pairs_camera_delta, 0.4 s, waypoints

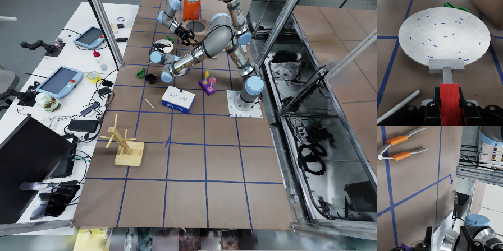R 49 -661 1288, 81 49 32, 55 -44 -71, 37. L -229 -593 1369, -2 -42 91, 100 3 4, 21. Camera 1014, 5 -47 -88

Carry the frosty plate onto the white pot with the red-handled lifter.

R: position x=+0 y=+0 z=+0 rotation rx=+0.7 ry=-0.3 rz=+0.0 grip=-1 | L: position x=+0 y=-1 z=-6 rotation rx=-3.1 ry=-0.7 rz=+0.2 grip=-21
